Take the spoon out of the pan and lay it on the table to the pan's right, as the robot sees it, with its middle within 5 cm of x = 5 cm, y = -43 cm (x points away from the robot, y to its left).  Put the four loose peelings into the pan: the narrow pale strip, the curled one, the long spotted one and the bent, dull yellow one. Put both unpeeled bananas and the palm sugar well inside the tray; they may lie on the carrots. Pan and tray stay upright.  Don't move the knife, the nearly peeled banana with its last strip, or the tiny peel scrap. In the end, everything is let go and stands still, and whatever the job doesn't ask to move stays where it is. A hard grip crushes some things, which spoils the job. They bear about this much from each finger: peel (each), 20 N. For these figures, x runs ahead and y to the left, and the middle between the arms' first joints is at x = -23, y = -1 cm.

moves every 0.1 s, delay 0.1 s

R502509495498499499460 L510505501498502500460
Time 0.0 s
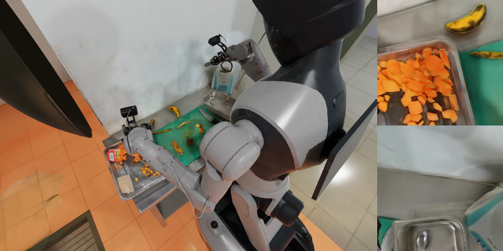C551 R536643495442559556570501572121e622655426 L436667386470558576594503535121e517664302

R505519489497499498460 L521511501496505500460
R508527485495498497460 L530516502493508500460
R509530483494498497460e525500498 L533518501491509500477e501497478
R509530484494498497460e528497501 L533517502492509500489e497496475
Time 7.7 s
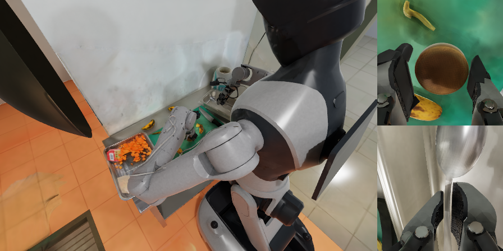C551 R551701460456589491563538568007e648645430 L503698389513597523588499453045e469636300

hold
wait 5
R505492502 L491497496
R510484504 L482493492500499500500
R519480507 L471494491501498500500
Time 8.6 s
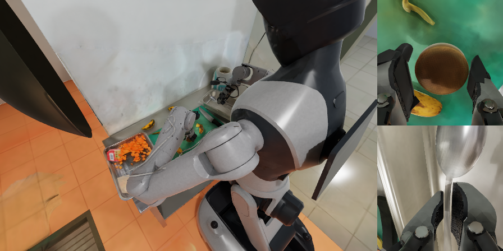C551 R552699461456589491563538567007e650643431 L501698387513597522588499453045e468634299

R526481507 L467496489501498500500
R530484506e528475503 L465498487500497501500e491478482
R532488505e530471501 L465499487500497501500e492478484
R536491505 L464500487500497501500
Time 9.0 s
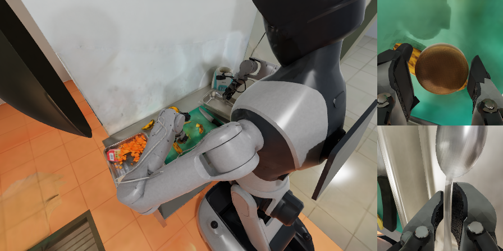C551 R562691463454589491563539567007e659636431 L488696383512597523590499456045e465627292

R535493504 L464501487
R535495504 L464501487500497500500
R536498503 L465502486500497500500
R536499502 L466502486500497500500
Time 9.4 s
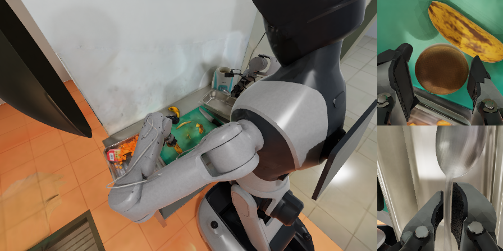C551 R575688465454588491563539567007e669624430 L474696378511597524591500459045e464620286

R537502502 L465503486499497500500
R538505501 L464504487499497500500
R539508500500500497500 L465503487
R540512500500499495500 L466503487501497501500
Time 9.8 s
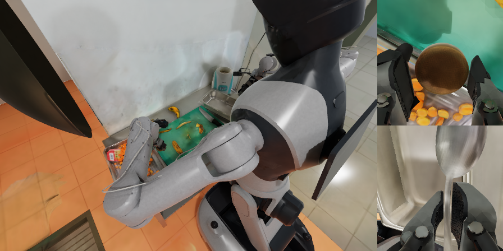C551 R587688466451587492562541567007e676604429 L461697372511597523592499461045e464616282

R543516500500498494500e493462503 L465504487501497501500
R537514501 L466506486500497500500
R530516503 L465507486499497500500
R527521502 L465507487499497500500
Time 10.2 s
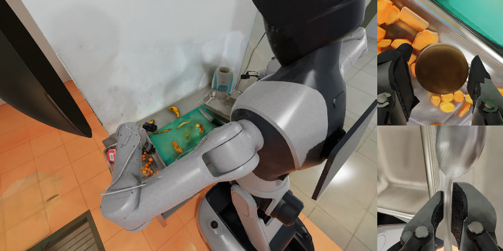C551 R601693466455589491563538568007e673586432 L447699366510597524594499465045e464614280

R525523500 L466507489500497501500
R515515498 L480504494e502506500
R509515498 L485505495e502507501
R506518499 L485508494501499499500
